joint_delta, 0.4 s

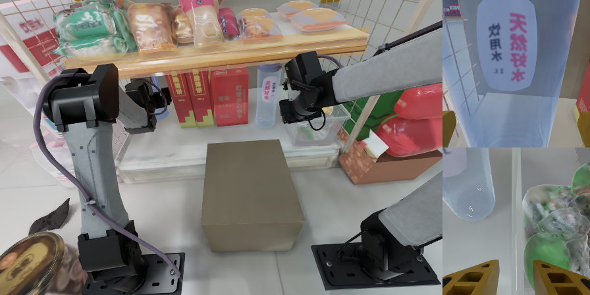R joints 16 87 49 -10 18 7, 393 -190 122, 70 -12 -70, -3 -99 13, 25. L joints 6 132 74 55 -1 0, 612 319 134, 99 12 -6, 12 -99 -1, 94. Camera -94 20 481, 71 5 -70, -3 -100 -9

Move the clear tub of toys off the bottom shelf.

R493522520506490490499 L501342267599501500501
